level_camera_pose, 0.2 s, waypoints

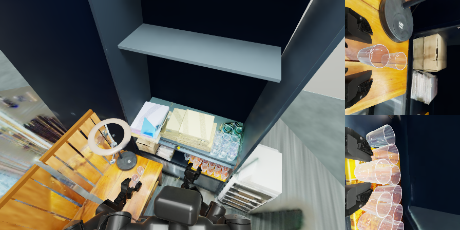R 212 1355 572, 44 34 83, 89 0 -46, 45. L -263 1356 453, 23 54 81, 96 0 -27, 61. Camera 1397, 1 78 63, 100 -2 0
R553839393544534583589500454045 L434839363523554581596500473061

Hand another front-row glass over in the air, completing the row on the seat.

R550837389542534584589501455034 L434832357525556579595501469069
